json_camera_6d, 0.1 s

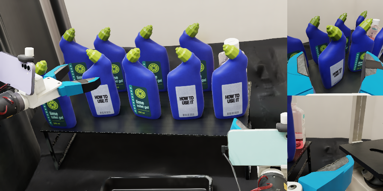R 300 61 969, 25 -59 77, 96 5 -28, 141. L -161 -59 1087, 69 -35 63, 73 31 -61, 119. Camera 883, -16 -81 -57
{"right": {"position": [0.300, 0.061, 0.969], "rotation": [-0.125, -0.808, -0.575, 0.960, 0.047, -0.276], "gripper": 0.141}, "left": {"position": [-0.161, -0.059, 1.087], "rotation": [-0.022, -0.883, -0.468, 0.726, 0.308, -0.615], "gripper": 0.119}}

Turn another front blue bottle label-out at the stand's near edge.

{"right": {"position": [0.299, 0.060, 0.969], "rotation": [-0.125, -0.808, -0.576, 0.960, 0.047, -0.276], "gripper": 0.141}, "left": {"position": [-0.161, -0.061, 1.085], "rotation": [-0.036, -0.884, -0.466, 0.721, 0.300, -0.624], "gripper": 0.120}}
